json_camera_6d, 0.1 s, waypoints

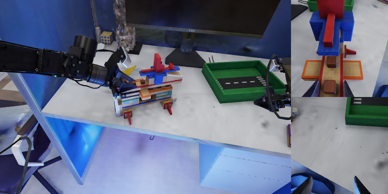R 341 15 517, -27 19 94, 96 -7 29, 53. L -46 -45 608, 82 17 54, 30 68 -67, 31. Camera 536, 3 -71 -71
{"right": {"position": [0.341, 0.015, 0.517], "rotation": [-0.120, -0.980, 0.159, 0.955, -0.070, 0.288], "gripper": 0.053}, "left": {"position": [-0.046, -0.045, 0.608], "rotation": [0.481, -0.716, -0.505, 0.300, 0.676, -0.673], "gripper": 0.031}}

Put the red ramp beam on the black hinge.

{"right": {"position": [0.341, 0.015, 0.517], "rotation": [-0.123, -0.979, 0.162, 0.955, -0.072, 0.289], "gripper": 0.053}, "left": {"position": [-0.049, -0.033, 0.616], "rotation": [0.498, -0.726, -0.475, 0.308, 0.659, -0.686], "gripper": 0.000}}
